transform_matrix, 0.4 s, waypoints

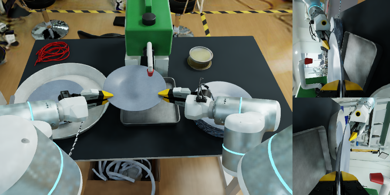R 659 -41 118, 33 91 -25, 8 24 97, 3. L 649 154 121, 42 -85 -31, -15 28 -95, 4. Camera 57 38 845, 63 -2 -78, -2 -100 1
right matrix: -0.941 0.077 0.330 0.659 0.339 0.238 0.910 -0.041 -0.009 0.968 -0.250 0.118; gripper: 0.003
left matrix: -0.896 -0.147 0.420 0.649 -0.445 0.277 -0.852 0.154 0.009 -0.950 -0.313 0.121; gripper: 0.004

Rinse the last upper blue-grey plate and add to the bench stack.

right matrix: -0.933 0.085 0.350 0.659 0.360 0.231 0.904 -0.063 -0.004 0.969 -0.246 0.120; gripper: 0.000
left matrix: -0.905 -0.141 0.402 0.645 -0.426 0.282 -0.860 0.132 0.008 -0.949 -0.315 0.123; gripper: 0.000
